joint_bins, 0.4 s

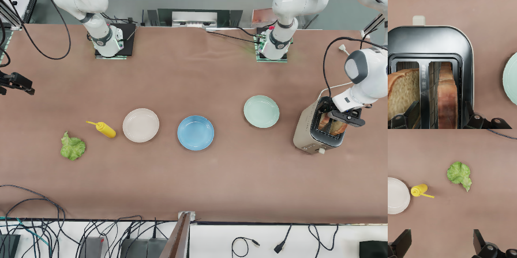R joints -7 2 5 -87 -3 89 -4, 563 -562 460, -4 -5 -100, 4 -100 5, 84. L joints 6 3 6 -126 2 131 34, 531 643 204, 2 5 -100, -40 -92 -5, 64. Camera 873 28 1045, -31 0 -95, -1 100 0

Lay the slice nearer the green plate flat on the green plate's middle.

128 128 128 128 128 128 128 255 128 128 128 127 128 129 129 75
